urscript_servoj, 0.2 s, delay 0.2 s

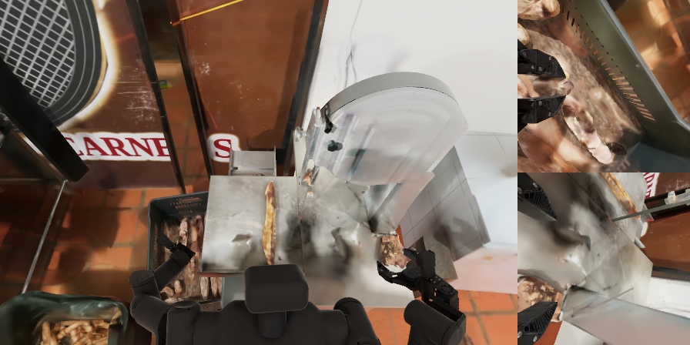R joints 33 -24 -78 -153 -17 72 79, 270 -434 674, 74 31 -60, 40 -92 2, 108. L joints 148 137 109 -61 126 -11 45, 420 457 175, 24 36 -90, 86 -51 3, 28. Camera -96 40 1735, 55 -1 -83, 1 -100 1
servoj([0.5710, -0.4156, -1.3554, -2.6781, -0.2976, 1.2538, 1.3835]) # right
rq_move(0) # right
servoj([2.5824, 2.3831, 1.9033, -1.0622, 2.2014, -0.1850, 0.7835]) # left
rq_move(188) # left

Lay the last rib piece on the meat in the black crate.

servoj([2.7145, 2.5023, 1.8512, -0.8811, 2.0969, -0.3134, 0.6758]) # left
rq_move(255) # left
